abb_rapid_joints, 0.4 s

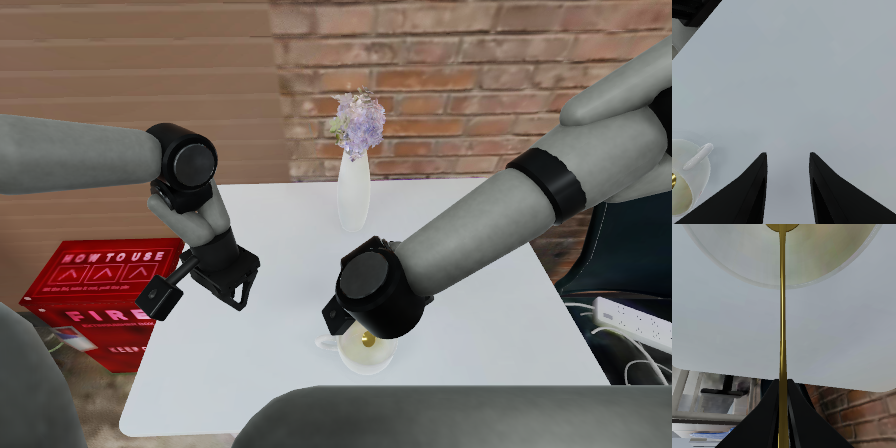R joints -81 12 -107 -121 -18 89 -75, 337 -50 139, 19 -46 -87, 93 38 0, 5. L joints -75 62 -88 -108 -97 -66 3, 336 223 143, -14 -6 -99, 60 79 -13, 26. Torso joints 617. Base. Camera 63 63 593, 69 1 -72, 0 -100 -1
T_ROB_R: MoveAbsJ [-80.9,11.6,-106.5,-120.7,-18.0,89.0,-75.0], vmax, fine, tool0;
T_ROB_R: g_MoveTo 4.9;
T_ROB_L: MoveAbsJ [-75.4,61.5,-87.6,-108.4,-97.5,-65.8,2.8], vmax, fine, tool0;
T_ROB_L: g_MoveTo 26.5;
Set_torso [616.9];
Set_base [0.0,0.0,0.0];

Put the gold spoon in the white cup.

T_ROB_R: MoveAbsJ [-72.6,11.4,-106.5,-117.9,-18.8,88.6,-70.4], vmax, fine, tool0;
T_ROB_R: g_MoveTo 0.0;
T_ROB_L: g_MoveTo 27.6;
Set_base [-0.1,-0.1,0.0];
